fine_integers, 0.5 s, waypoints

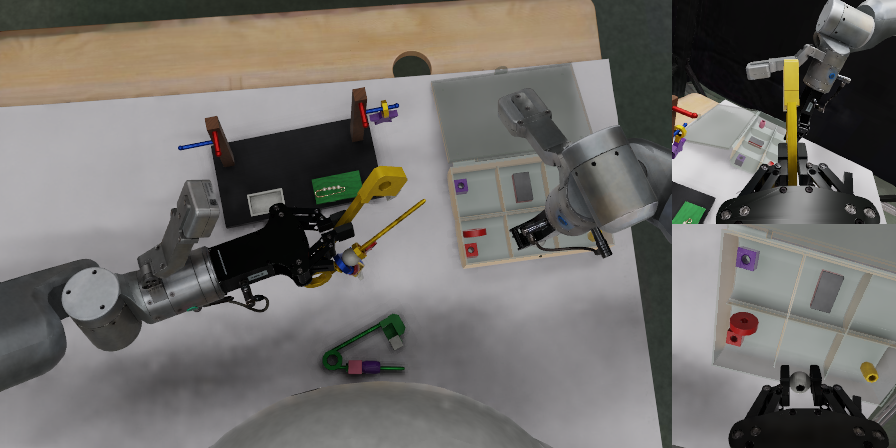R 310 -241 84, -1 6 -100, 31 -95 -6, 19. L 313 -9 221, 27 -96 -1, -90 -25 36, 8. Camera 133 11 1190, 19 -2 -98, -8 -100 0
30994,-24099,8442,-30443,-4790,3,1851,31328,-875,22099,15202,-7657,11301,798

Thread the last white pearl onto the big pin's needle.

31650,-22727,14744,-28111,-4134,-840,0,31470,-1973,22378,14057,-8747,11343,0
